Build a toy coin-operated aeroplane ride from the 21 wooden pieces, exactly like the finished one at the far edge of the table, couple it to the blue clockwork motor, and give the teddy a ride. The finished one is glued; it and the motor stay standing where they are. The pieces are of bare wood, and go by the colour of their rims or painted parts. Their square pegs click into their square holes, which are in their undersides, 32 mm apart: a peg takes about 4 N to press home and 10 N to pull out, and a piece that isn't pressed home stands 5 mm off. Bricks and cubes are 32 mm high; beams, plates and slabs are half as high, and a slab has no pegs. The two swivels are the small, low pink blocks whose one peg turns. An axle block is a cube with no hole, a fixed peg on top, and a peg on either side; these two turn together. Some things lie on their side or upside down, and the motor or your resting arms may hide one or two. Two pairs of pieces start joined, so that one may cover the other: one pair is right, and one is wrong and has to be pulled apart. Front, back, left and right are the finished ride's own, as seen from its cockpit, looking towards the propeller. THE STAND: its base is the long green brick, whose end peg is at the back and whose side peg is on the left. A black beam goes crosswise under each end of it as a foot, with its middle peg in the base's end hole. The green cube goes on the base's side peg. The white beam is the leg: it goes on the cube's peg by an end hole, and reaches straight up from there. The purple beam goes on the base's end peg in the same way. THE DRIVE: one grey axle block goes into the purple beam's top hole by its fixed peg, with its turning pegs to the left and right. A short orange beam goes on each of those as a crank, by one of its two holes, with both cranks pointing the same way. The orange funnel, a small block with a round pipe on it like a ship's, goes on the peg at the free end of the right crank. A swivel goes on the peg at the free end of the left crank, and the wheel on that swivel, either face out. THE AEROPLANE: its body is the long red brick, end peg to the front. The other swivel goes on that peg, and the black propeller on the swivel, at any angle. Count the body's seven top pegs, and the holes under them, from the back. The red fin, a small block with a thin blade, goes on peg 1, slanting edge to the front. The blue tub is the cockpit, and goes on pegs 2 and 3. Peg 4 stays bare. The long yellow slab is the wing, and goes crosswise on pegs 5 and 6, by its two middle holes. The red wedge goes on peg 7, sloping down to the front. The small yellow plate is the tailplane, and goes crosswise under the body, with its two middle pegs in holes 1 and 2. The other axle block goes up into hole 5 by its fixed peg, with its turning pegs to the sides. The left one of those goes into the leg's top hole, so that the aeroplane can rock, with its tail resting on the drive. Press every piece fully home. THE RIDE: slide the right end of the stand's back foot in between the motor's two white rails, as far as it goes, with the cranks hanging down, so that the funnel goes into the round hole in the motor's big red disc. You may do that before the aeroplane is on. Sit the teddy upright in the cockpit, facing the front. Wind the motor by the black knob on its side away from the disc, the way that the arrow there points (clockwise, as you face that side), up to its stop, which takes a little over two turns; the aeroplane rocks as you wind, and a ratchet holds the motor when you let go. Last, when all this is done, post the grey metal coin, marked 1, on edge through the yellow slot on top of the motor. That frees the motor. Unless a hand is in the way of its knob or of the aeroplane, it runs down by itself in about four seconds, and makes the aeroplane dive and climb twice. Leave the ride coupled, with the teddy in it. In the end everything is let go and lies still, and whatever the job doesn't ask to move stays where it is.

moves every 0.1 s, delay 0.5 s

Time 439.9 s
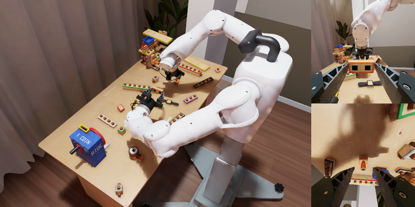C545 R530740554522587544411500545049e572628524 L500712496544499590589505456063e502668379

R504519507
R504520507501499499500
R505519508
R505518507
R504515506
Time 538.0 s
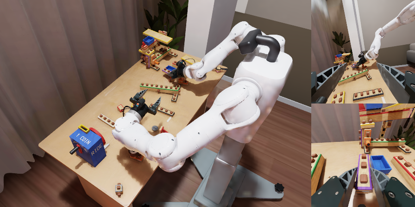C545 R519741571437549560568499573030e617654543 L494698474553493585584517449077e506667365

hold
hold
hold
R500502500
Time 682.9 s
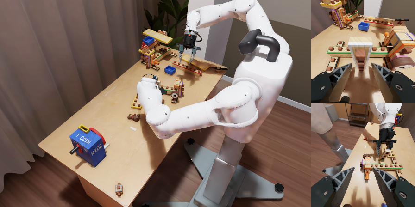C545 R541700539479573434404499530049e611617542 L499737520520570568596500471049e502670402

L504515514
L506517515
L506516513
L504512510
L504509508
L502505504
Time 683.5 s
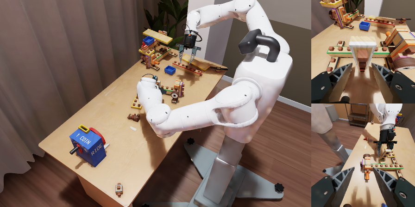C545 R541700539479573434404499529049e611617542 L499739522520571568596500471049e503670404

L501503502
L500502500500500500460
L501501500500500500460
L501501500501500500464
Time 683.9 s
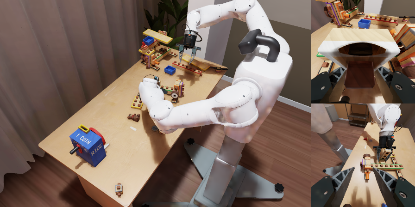C545 R541700539479573434404499529049e611617542 L500744527520571568596500471049e506672410

L500501500501500500470
L501500500500500500470
L501500500500500500470
hold
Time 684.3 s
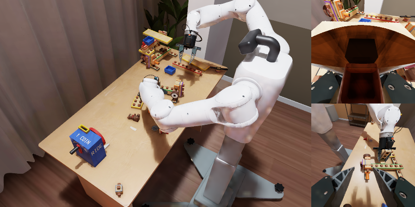C545 R541700539479573434404499529049e611617542 L501745527520571568596500471034e507673412

hold
hold
hold
L500489499
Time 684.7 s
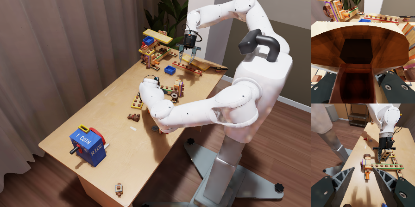C545 R541700539479573434404499529049e611617542 L501745527520570568596500471031e507673411

L499477499
L496458497
L493443495
L492441493502501502490
L492444492502502503490
L495457494501508509490
L495469497499513514490
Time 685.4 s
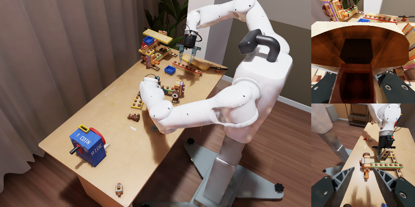C545 R541700539479573434404499529049e611617542 L501742525520572566596500471031e505671409

L497477497498516516490
L496477497498516517490e494478504
L496477496498515517490e495479502
L496477495498515516490
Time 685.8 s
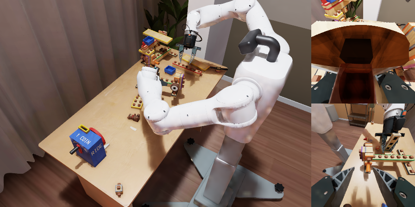C545 R541700539479573434404499529049e611617542 L499723521520573566595503468031e500663403

L495478493498516516490
L493480492498515516490
L493481490498515516490
L493482489498515516490
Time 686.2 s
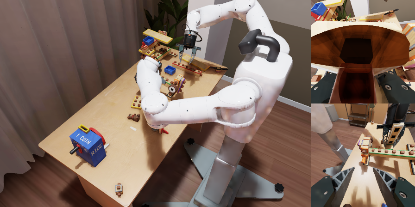C545 R541700539479573434404499529049e611617542 L498715519516579559583522448031e497654403

L492484488498515517490
L493486487498515517490
L493487486497515516490
L492488486497515516490
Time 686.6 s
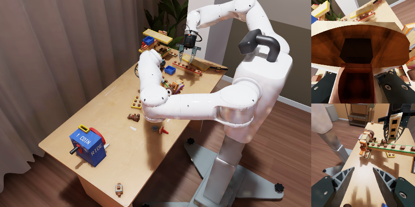C545 R541700539479573434404499529049e611617542 L497709515511584552562535430031e495645403

L491490485498515517490
L492492484498515516490
L492493484497515516490
L491494484497515516490
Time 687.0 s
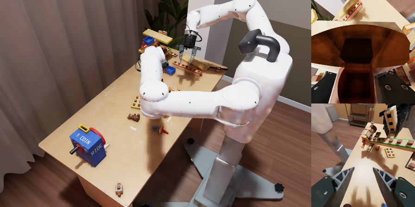C545 R541700539479573434404499529049e611617542 L494705510503588548539544419031e495638401

L492495484497516515490e500494485
L492496483497516515490e500496484
L492496483496516513490
L492496482495517512490
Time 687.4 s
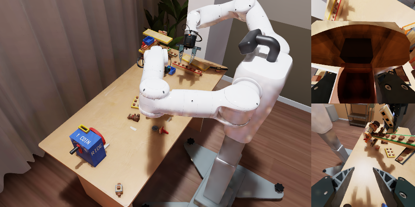C545 R541700539479573434404499529049e611617542 L491703503491589545506545411031e494632396

L490495482494517511490
L490496482493518510490
L490495482492518509490
L490495482491517508490
